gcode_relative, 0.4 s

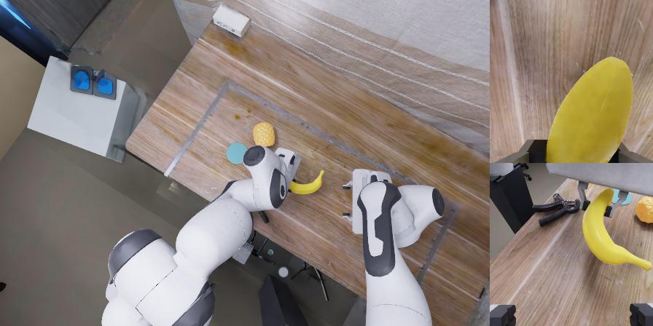R 546 -107 204, -24 46 -86, 89 46 0, 77. L 508 70 135, 5 -52 -85, 99 10 0, 31. Camera 356 156 1181, 13 9 -99, 51 -86 -1

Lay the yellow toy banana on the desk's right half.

T2 G91 G1 X2.3 Y-22.8 Z-3.2 A0.0 B0.2 C-6.2 S0.0
